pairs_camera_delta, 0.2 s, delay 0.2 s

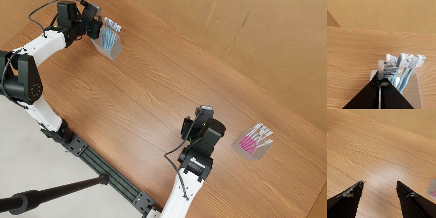R 122 43 756, 8 -46 88, 98 18 0, 54. L -283 -381 917, 43 -47 78, 83 55 -13, 4. Camera 946, 1 -26 -97

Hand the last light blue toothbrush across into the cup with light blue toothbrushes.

R: position x=+1 y=+2 z=-8 rotation rx=+1.4 ry=+1.3 rz=+0.1 grip=-1 | L: position x=-3 y=+9 z=+12 rotation rx=-1.7 ry=+0.1 rz=-0.6 grip=-4
